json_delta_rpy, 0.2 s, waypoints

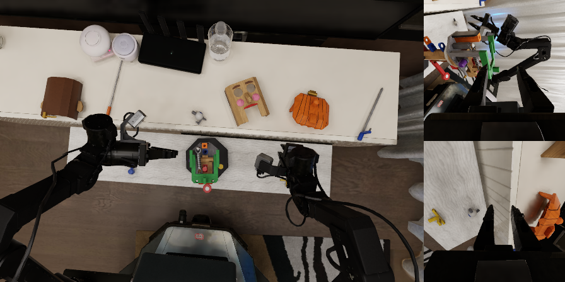R 413 -251 39, 52 8 -85, 85 -9 52, 23. L 374 64 210, 4 -98 -17, -9 -17 98, 44. Camera 384 -34 870, 5 1 -100, 8 -100 -1

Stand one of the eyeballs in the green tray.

{"right": {"position": {"x": -15.3, "y": -26.2, "z": -28.5}, "rotation": {"roll": -3.5, "pitch": 0.7, "yaw": -1.4}}, "left": {"position": {"x": 0.1, "y": 0.1, "z": 0.2}, "rotation": {"roll": 0.0, "pitch": 0.0, "yaw": 0.1}, "grip": 0.46}}
